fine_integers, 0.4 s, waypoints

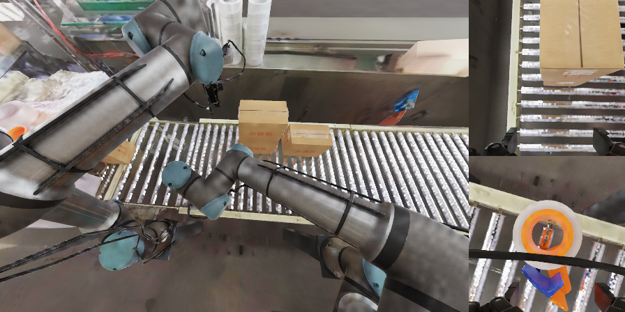R 233 203 89, 1 0 -100, -28 96 0, 88. L 584 138 325, 0 -16 -99, -100 0 0, 88. Camera 148 27 740, 39 6 -92, 8 -100 -4
23252,20314,8933,-4438,31051,-23,8760,58383,13765,32473,21389,-21302,1726,8755

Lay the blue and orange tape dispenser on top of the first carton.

23076,20586,2925,-4642,31063,18,8760,58375,13774,32469,21379,-21313,1744,8760
